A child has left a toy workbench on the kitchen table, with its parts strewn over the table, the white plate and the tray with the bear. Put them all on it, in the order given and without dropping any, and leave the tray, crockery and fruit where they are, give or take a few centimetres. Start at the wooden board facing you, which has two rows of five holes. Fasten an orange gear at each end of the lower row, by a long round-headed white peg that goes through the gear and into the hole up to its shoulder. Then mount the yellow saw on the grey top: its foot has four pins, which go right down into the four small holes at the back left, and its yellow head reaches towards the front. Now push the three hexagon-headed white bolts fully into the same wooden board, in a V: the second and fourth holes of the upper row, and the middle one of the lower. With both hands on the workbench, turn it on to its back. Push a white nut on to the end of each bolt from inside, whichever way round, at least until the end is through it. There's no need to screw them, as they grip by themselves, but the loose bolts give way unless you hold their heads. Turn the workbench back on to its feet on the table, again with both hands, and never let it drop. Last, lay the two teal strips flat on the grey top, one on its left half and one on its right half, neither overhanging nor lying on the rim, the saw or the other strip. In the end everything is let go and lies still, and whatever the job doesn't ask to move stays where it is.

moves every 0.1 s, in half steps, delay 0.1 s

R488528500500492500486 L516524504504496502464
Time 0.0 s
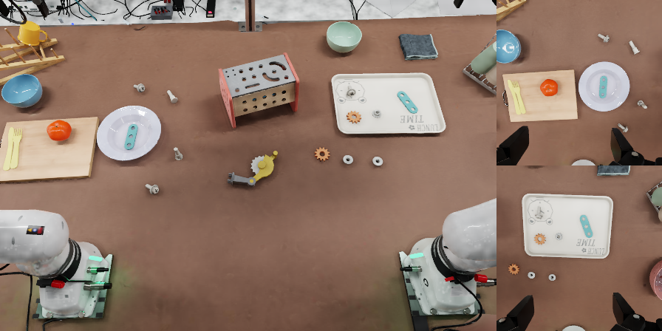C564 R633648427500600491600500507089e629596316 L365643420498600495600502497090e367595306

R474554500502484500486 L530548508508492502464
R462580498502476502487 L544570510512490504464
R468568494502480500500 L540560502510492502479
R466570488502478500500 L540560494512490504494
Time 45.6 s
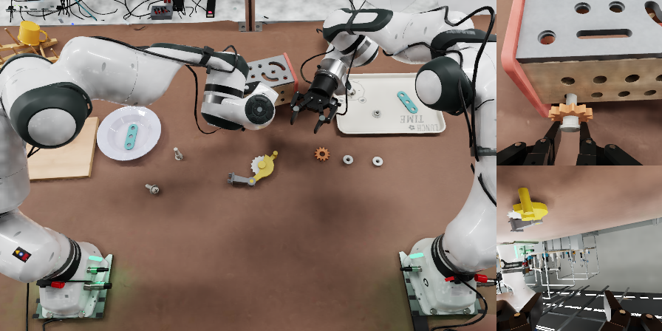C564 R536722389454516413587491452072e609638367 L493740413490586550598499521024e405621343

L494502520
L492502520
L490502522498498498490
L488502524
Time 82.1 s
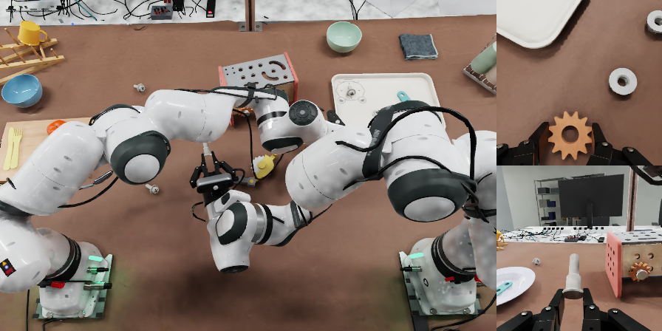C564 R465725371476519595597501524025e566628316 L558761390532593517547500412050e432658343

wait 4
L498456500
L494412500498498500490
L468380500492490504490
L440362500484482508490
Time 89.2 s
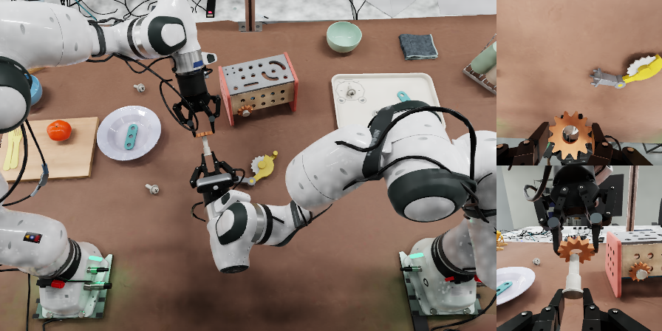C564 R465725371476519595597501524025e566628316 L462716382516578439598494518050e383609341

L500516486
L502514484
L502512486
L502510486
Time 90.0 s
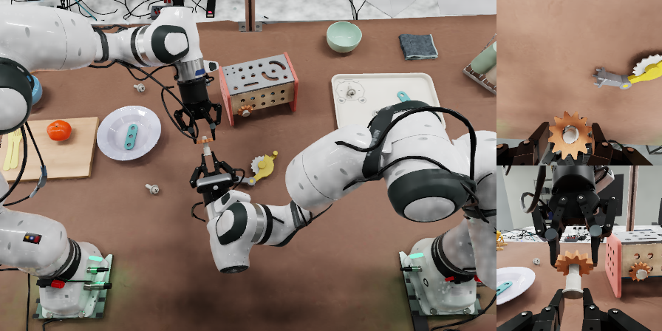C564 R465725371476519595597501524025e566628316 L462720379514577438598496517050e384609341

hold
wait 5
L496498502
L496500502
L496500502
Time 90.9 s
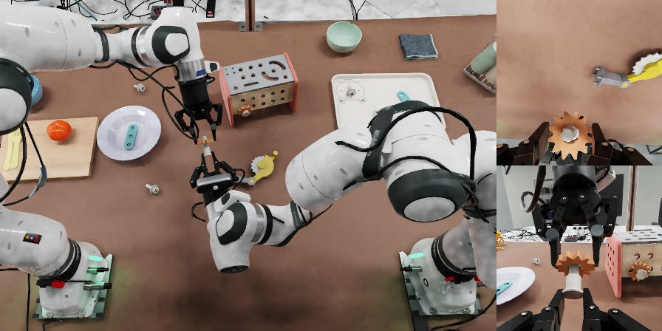C564 R465725371476519595597501524025e566628316 L463719378514578439598495517050e384609340

hold
hold
hold
hold
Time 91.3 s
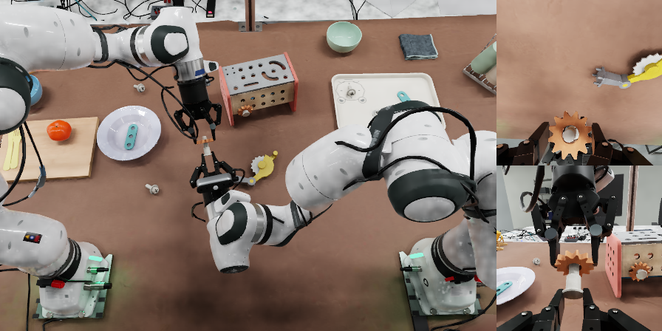C564 R465725371476519595597501524025e566628316 L462719378515577439598495517050e384609340

L502502496500512508490
L504506494498524514490
L506508492496534520490
L514510498494538522490
R504502502 L516514498492530518490
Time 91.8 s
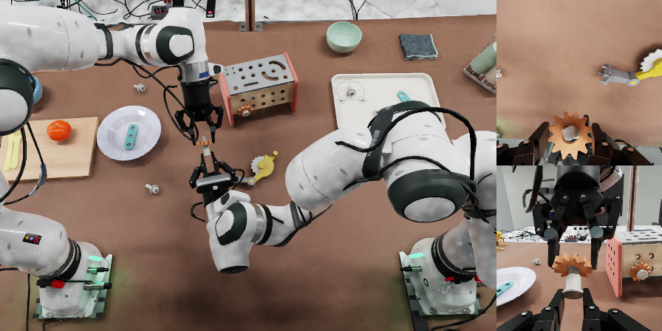C564 R464725371476519595597502524025e566628316 L462719376508579439599499510050e385609341

R504504504 L516516500492518512490
R504504504 L512516502492510508490
R504506502 L508514502494506504490
R504504502 L504510502496504504490
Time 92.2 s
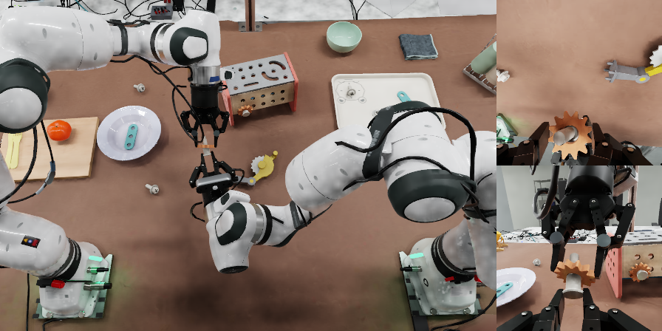C564 R464725371476518595597502524024e566628316 L463720375496577437600505500050e388613344

R504504502 L500508502496504504490
R502504502 L498508502498504504490
R502504502 L496508500498504504490
R502504502 L494508500498504504490
R502504502 L490508498
R502504500 L492510496498500502490
R502504500 L492510494498498500490
L494512494500492496490
L496510492500486494490
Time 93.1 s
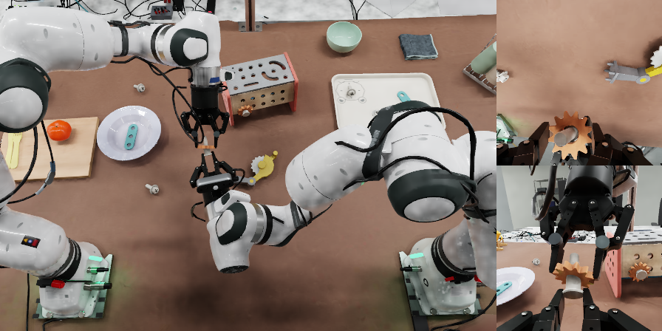C564 R465726371476519595597501524024e566628316 L463721375497577437600505500050e388613344

L498506490500474486490
R496496498 L498504488502466482490
R494494496 L496500490502474486490
R494494494 L494498490502486490490
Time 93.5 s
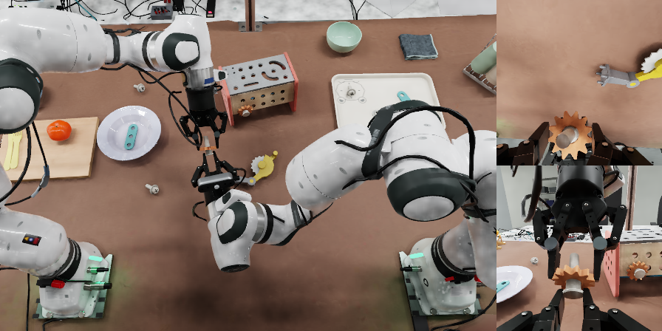C564 R466726372477519595597501523024e566628316 L464723374507577437599500511050e386611343

R494492494 L496496492502496494490
R494494496 L498498492
R496494500 L498498496
R496494500 L500498496
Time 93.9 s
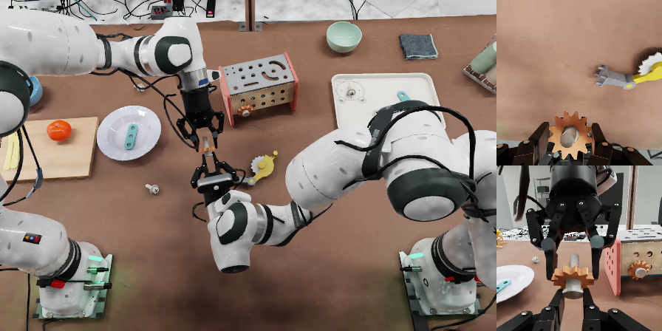C564 R465726371476519595597501524024e566628316 L464723373513578439598497518050e384608339

R498494500
R498494500
R498496500
R498496500
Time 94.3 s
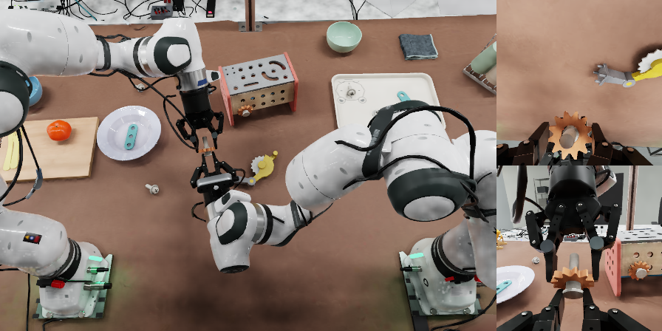C564 R465726371476519595597501524024e566628316 L464723373514578439598496517050e384608339

hold
hold
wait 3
L500500502500500500522
L500500500500500500522
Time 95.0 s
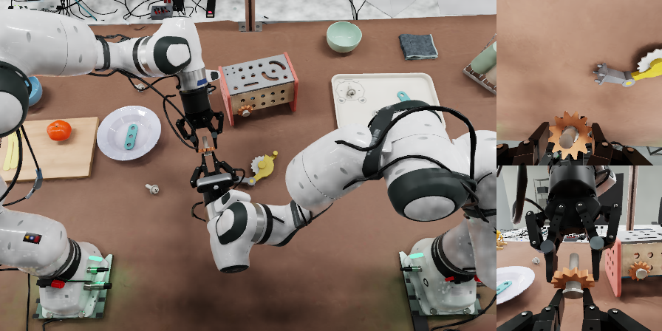C564 R465726371476519595597501524024e566628316 L464723373514578439598495517050e384608339

L500500500500500500522
L500500500500500500517
L500500500500500500505
hold
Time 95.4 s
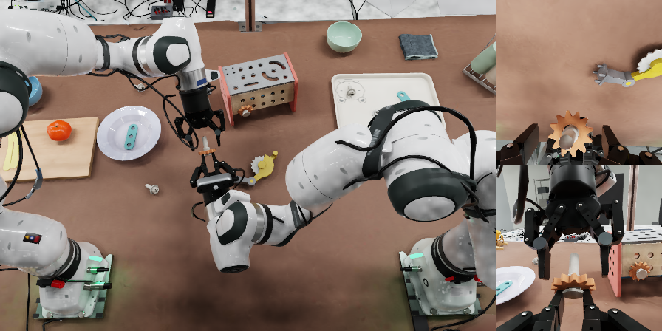C564 R465726371476519595597501524024e566628316 L463723373515578439598495517072e384608339

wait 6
L496480514
L494460530
L490440546
L490428558
R530506498494504496490 L492438552
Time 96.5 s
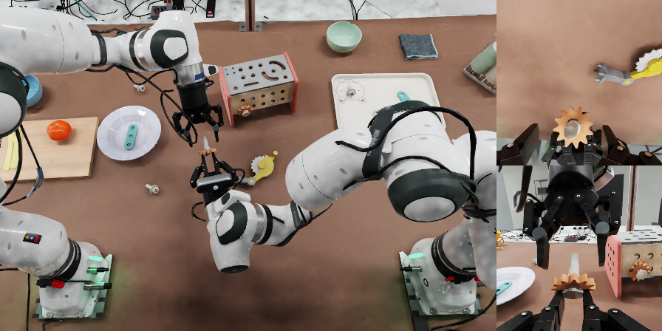C564 R465725371476519595597501524024e566628316 L462718376515578439598495517072e383607338

R560512496490508492490 L494452544
R590518492484512488490 L494468536
R586516492484512488490 L496482526
R596516499482512486490 L496492522
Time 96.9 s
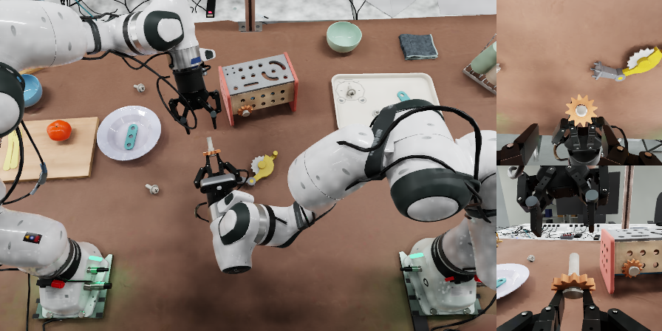C564 R470727371479521596598500521024e567626316 L461710381516578439598494518072e383607337

R602520505478514486490 L496498518
R614526509474516484490 L496500516
R592522506478512486490 L496502514
R592520512478512486490 L496502516
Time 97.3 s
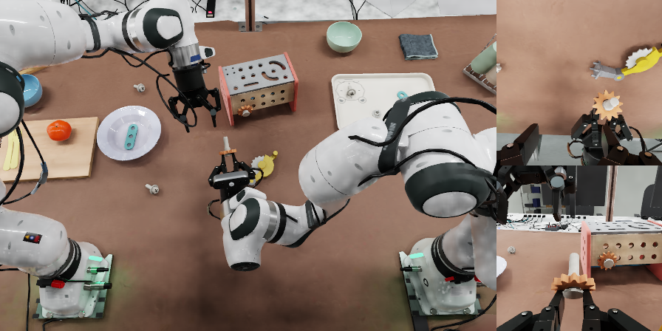C564 R481729372487527595599496515024e571622316 L461709381516578439598494518072e383607337

R594522516476512484490 L498502516
R604528523474514482490 L498506514
R584522516478512486490 L500508508
R584520522478512486490 L504508504
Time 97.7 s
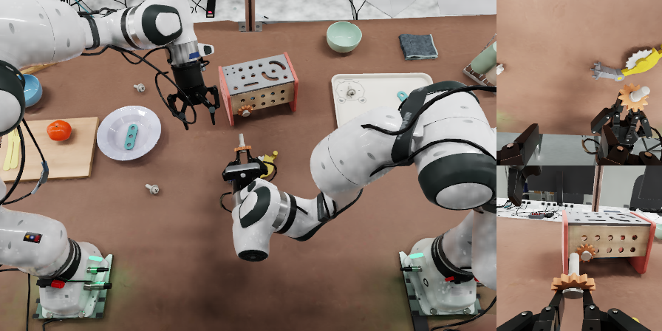C564 R493731376494535594599490510024e576618318 L461709383515578439598494517072e382607338

R584520528476512486490 L504504500
R590524536474514486490
R574518528478512488490
R574518536480512490490 L498496498
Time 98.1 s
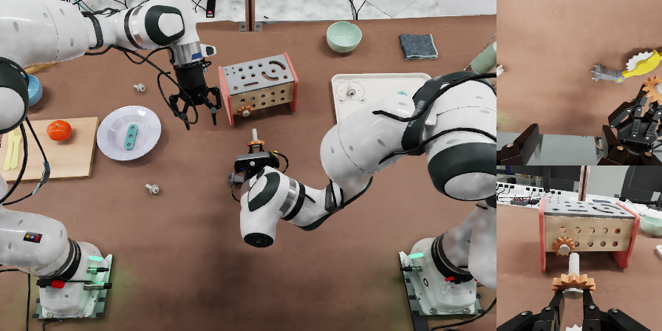C564 R502734382501542591599484506024e580615320 L461710383515577438598495517072e383608340

R574518540480512488490 L496498498
R578522548478514488490 L496498498
R564518538480512490490 L496498498
R562518542480512490490 L498498496
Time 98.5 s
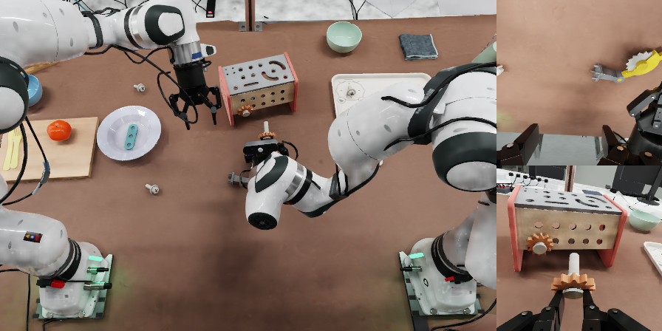C564 R510736389508546588598480502024e583614323 L461710384515577438598495517072e383609340

R560518546478512490490 L498498496
R564520554478512490490 L498498496
R550516542480510492490 L498498498
R546514548480510494490 L498498498
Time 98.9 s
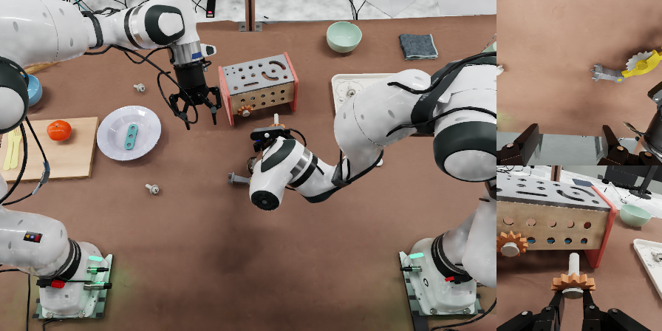C564 R518738398515550585597475498024e585613326 L461710384515577438598495517072e383608340

R538514546482510494490 L498500498
R534514548482510494490 L496500498
R528516544482508496490 L496500496
R520518532484508498490 L496502496
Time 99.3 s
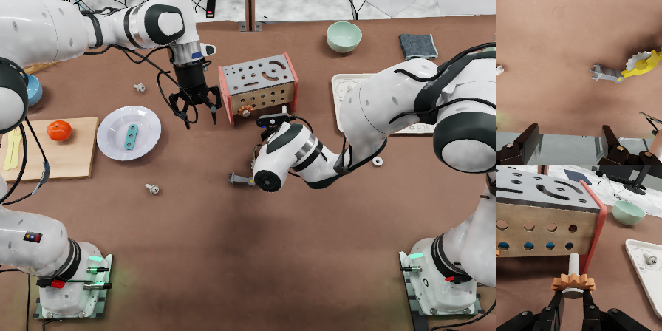C564 R526739408521554582595470496024e588613329 L461709384515578439598495517072e383608340

R510520526486506498490 L498502496
R502522520488506500490 L498502498
R496524518488504500490
R494526516488504500490
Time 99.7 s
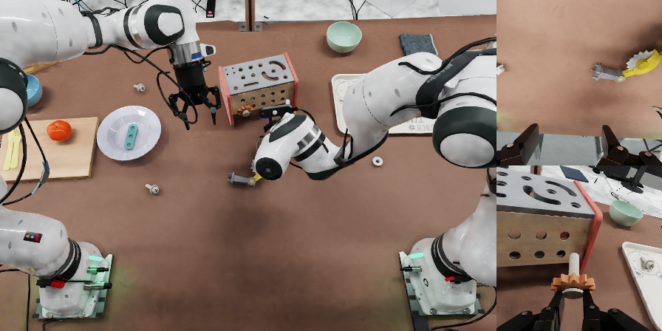C564 R528738413523555580595468495024e589613331 L461709383514578439598495517072e383608340

R494528516488504500490
R496528516488504500490
R496528516488504502490
R496526514488504502490
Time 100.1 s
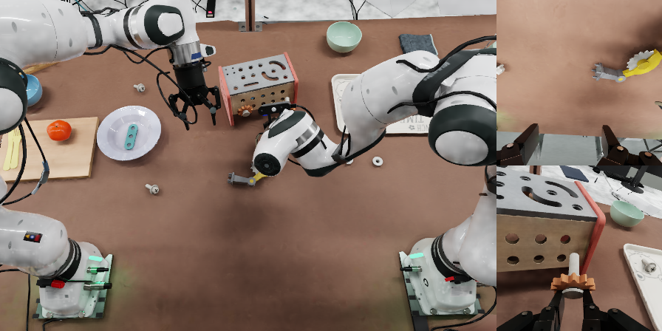C564 R528739416524555580594468494024e588615332 L461709383514578439598495517072e383608340

R496524508488504502490
R496522504490504502490
R494522500490504502490
R496522498490504502490
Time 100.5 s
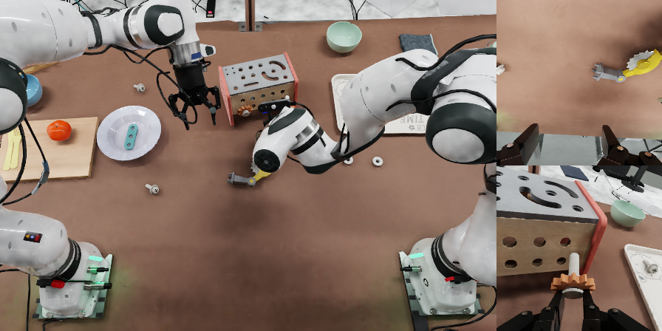C564 R528739417524556579594468494024e588615333 L461709383514578439598495517072e383608340

R496522496490504502490
R496522496490504502490
R496518498492502500490
R496512500494502500490
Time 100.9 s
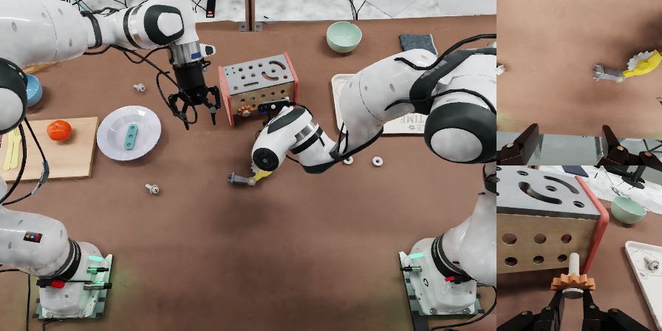C564 R528741417525558578595468494024e588616334 L461709383514578439598495517072e383608340

R498508498
R498502498
hold
R500498496
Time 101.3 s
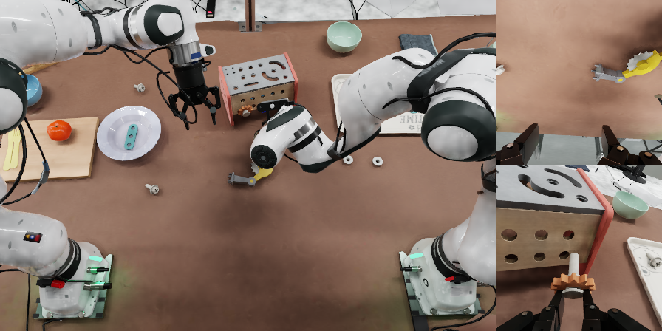C564 R527742417525560576594468494024e588617335 L461709383514578439598495517072e383608340

R502496498
R502496498
R504496500
R504496500
R504496500
R502496500
R502496498
R502496498
R502496498
R502496498
R502496498
R502496498
R502496498
R500498502498500502490
R500498506498502504490
R496500508
R494502510496502504490
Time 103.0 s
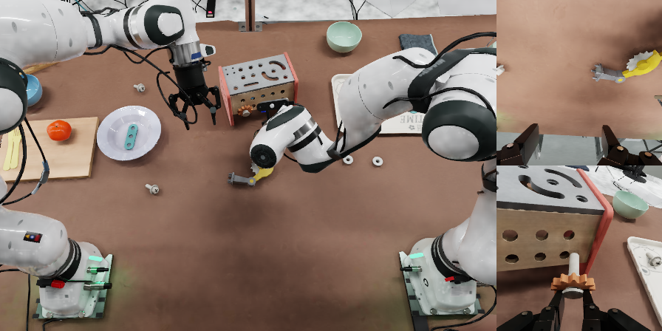C564 R527742417525560576595468494024e588617335 L461709383514578439598495517072e383608340

R490504508
R486506508
R484508506
R482512506
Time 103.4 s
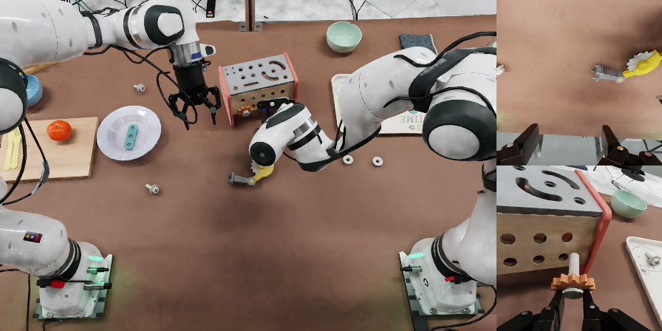C564 R527742418526560575595469493024e588616335 L461709383514578439598495517072e383608340

R480514504
R478516506
R478518506
R478520506
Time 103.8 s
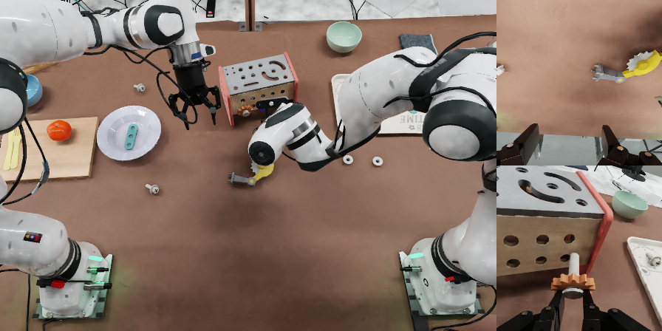C564 R527741418526560575595469493024e588616335 L461709383514578439598495517072e383608340

R478520508496498502490
R480520508494496502490
R482518508492494502490
R486516510488494504490
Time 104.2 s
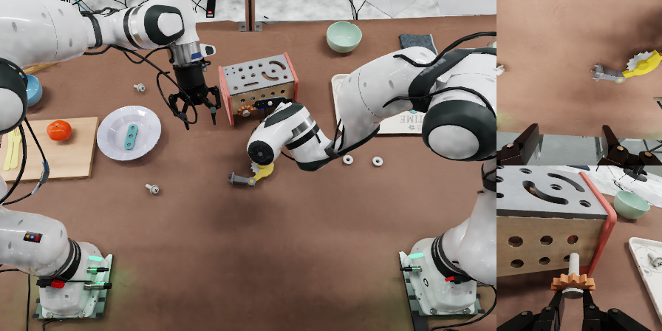C564 R525741418525561575595469494024e588617335 L461709383514578439598495517072e383608340

R490514512488492504490
R494510514486492504490
R496504512486490504490
R496500510488490506490
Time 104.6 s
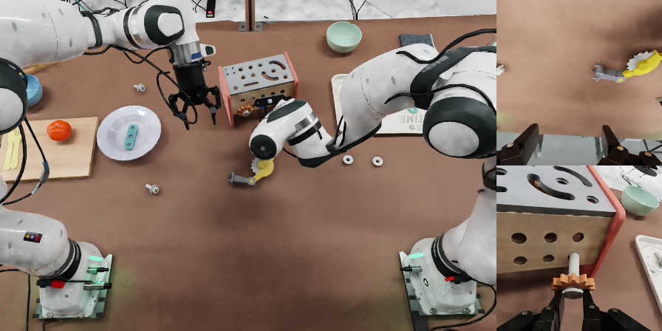C564 R525743418523565573595469498024e589617336 L461709383514578439598495517072e383608340

R498498508492492504490
R500500502494496504490
hold
R500500496
